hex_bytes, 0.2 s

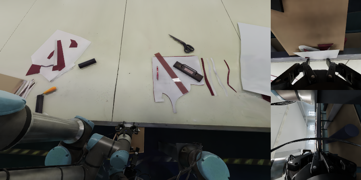R 2 802 -90, 34 0 94, 1 100 0, 5. L -58 785 76, 6 82 58, -99 0 11, 68. Camera 794, -1 92 39, 100 1 0

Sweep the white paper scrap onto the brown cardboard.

800800800800800800FFF85F7FB7BF8008008003BA
